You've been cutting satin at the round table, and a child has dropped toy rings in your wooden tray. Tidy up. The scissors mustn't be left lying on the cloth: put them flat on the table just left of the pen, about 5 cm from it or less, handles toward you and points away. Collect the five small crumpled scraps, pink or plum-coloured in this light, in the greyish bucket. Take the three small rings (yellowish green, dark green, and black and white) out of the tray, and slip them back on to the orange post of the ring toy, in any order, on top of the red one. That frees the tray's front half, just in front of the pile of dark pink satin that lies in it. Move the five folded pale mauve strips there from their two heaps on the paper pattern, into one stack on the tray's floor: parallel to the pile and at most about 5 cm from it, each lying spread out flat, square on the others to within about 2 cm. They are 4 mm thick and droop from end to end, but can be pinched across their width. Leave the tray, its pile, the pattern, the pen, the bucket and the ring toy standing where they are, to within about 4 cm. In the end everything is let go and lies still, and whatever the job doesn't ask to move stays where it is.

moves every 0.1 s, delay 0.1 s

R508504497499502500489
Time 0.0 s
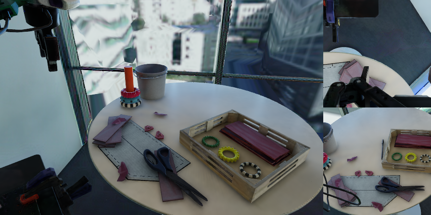C528 R417543395477596514440475576088e377446283

R516509494498505500489
R528515490497510500491
R538520487495515499500
R535518489496514499500
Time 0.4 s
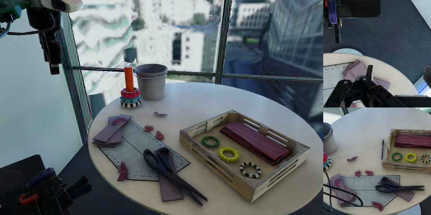C528 R422545392477597513445476580076e378446285

R536519489495517499500
R538520489494520499500
R532516491495517498500
R535518489494519498500
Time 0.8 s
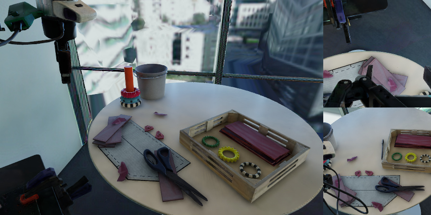C528 R432551389479597512459480589076e379445290

R537519488494521498500
R532516490495518498500
R535518489495519498500
R537520489494521498500
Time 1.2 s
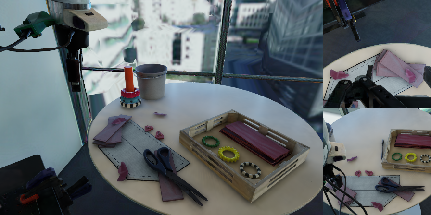C528 R441556386482598511476485596076e382443295

R532517491495518498500
R534519490494519498500
R537519489494520498500
R532515492495517498500
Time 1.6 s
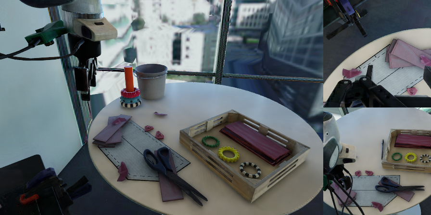C528 R451561382485598509494490599076e385443299

R535517492495519498500
R539518493495521498500
R534514495496518498500
R537516494495519498500
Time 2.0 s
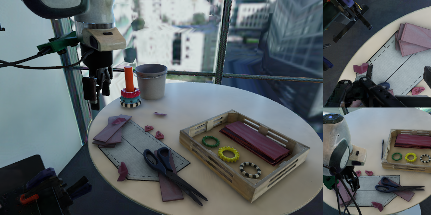C528 R460567378488599508513494599076e390442304

R540517494495521498500
R534514496496517498500
R537516495496519498500
R540518494496521498500
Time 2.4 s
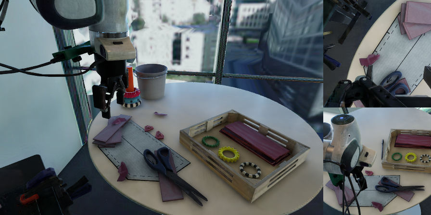C528 R469571375490599506530497595076e397442308

R535515496496518498500
R537517495496519498500
R540519494496521497500
R535515495497517497500
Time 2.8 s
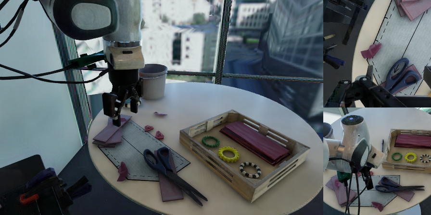C528 R478576372493600504548500588076e404443311

R538517494497519498500
R541518493497521497500
R543519492497522497500
R542519492498521497500
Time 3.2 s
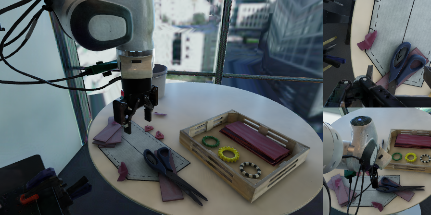C528 R487581369496600502564501577076e412444314

R532515495498515498500
R529513496499512498500
R526510497499509498500
R525508497499508498500
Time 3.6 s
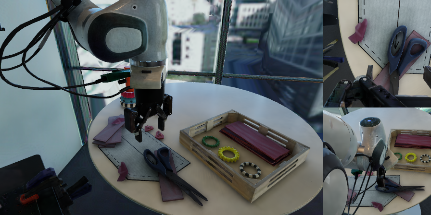C528 R494586366498600501573501568076e419446316

R523507497499507498500
R521506498499506498500
R519505499499505498500
R518505499499504499500
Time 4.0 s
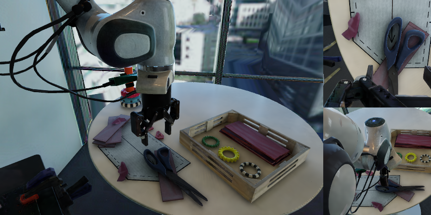C528 R498588365498600501577501564076e422447317

R517505499499504499500
R517505498499504498500
R515504498499504498500
R513502499499503498500
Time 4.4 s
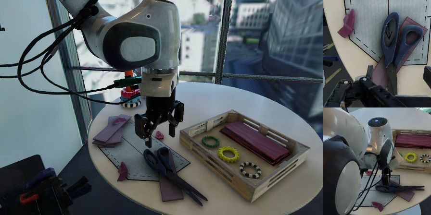C528 R501589364499600500578501562076e425448318

R511500501
R509499501
R509499501
R508499501
